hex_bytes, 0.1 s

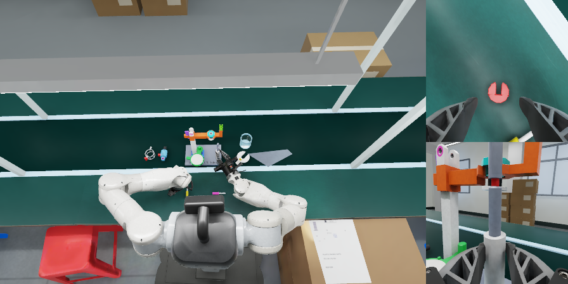R 15 1245 653, -50 -4 87, 87 -3 50, 22. L -226 1349 475, -21 97 13, 53 0 85, 49. Camera 1395, -1 86 50, 100 1 0

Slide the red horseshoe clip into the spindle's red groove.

800800800800800800FFF80880E88D7D680E81A687
